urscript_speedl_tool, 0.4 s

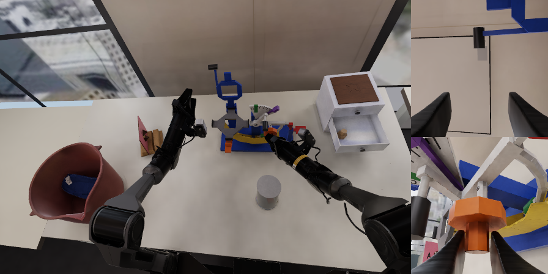R 96 732 417, -50 28 82, 44 90 -4, 19. L -157 569 510, 34 -14 93, 0 99 15, 52. Camera 892, -16 84 52, 98 18 0

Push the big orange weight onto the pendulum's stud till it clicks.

speedl(in_tool([0.000, 0.002, 0.000, 0.00, 0.00, 0.00]), a=5) # right
rq_move(255) # right
speedl(in_tool([0.000, 0.000, 0.000, 0.00, 0.00, 0.00]), a=5) # left
rq_move(123) # left
